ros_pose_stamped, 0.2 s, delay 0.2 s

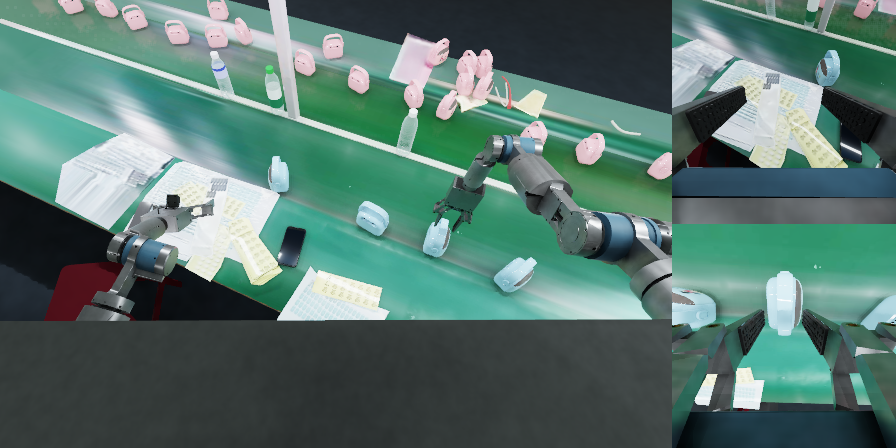R 547 -351 155, 0 0 -100, -36 -93 0, 50. L 565 409 265, 73 2 -69, 2 -100 -1, 93. Base. Camera 55 0 1054, 48 0 -88, 0 -100 0
right_pose: {position: {x: 0.5467, y: -0.3508, z: 0.1550}, orientation: {x: 0.983, y: -0.183, z: 0.000, w: 0.000}}
right_gripper: {position: 0.0499}
left_pose: {position: {x: 0.5648, y: 0.4092, z: 0.2648}, orientation: {x: -0.919, y: -0.008, z: -0.395, w: 0.009}}
left_gripper: {position: 0.0931}
base: {forward: 0.0000, left: 0.0000, turn_left: 0.000}

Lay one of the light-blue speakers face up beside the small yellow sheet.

right_pose: {position: {x: 0.5551, y: -0.3583, z: 0.1195}, orientation: {x: 0.982, y: -0.188, z: 0.005, w: 0.000}}
right_gripper: {position: 0.0523}
left_pose: {position: {x: 0.5627, y: 0.4094, z: 0.2554}, orientation: {x: -0.920, y: -0.010, z: -0.392, w: 0.009}}
